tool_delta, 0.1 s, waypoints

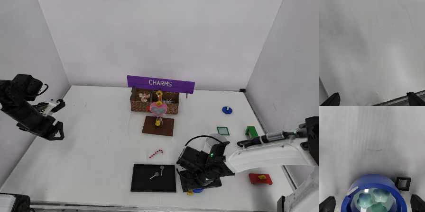R 152 672 318, -5 97 25, 99 1 16, 93. L -380 513 417, 9 97 24, 94 0 -35, 84. Camera 691, 1 67 75, 100 -2 0

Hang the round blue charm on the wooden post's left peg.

R499501503499499499501 L499501500501500501501
